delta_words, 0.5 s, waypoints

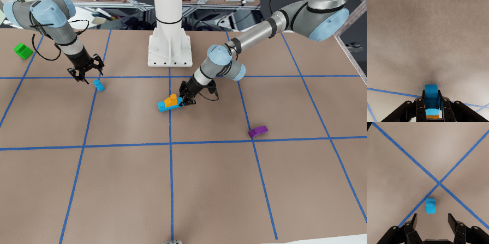R -405 615 504, 0 100 0, 71 0 70, 75. L 18 679 421, -48 86 -15, 30 0 -95, 32. Camera 703, 4 91 41, 100 -5 0

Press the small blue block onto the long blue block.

R left 6 down 3 away 3 cw 1 open 1 L right 2 down 2 tipaway 0 close 17
